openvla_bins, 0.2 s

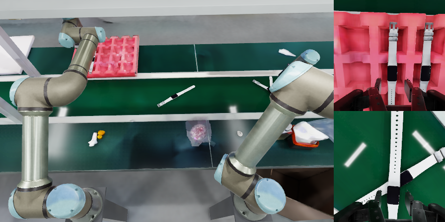R 639 -138 1225, -11 38 92, -73 60 -34, 45. L -501 -378 1308, 0 38 93, -100 3 -1, 45. Camera 1026, -1 -51 -86

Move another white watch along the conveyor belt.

128 129 129 128 128 128 131 128 128 128 128 128 128 132
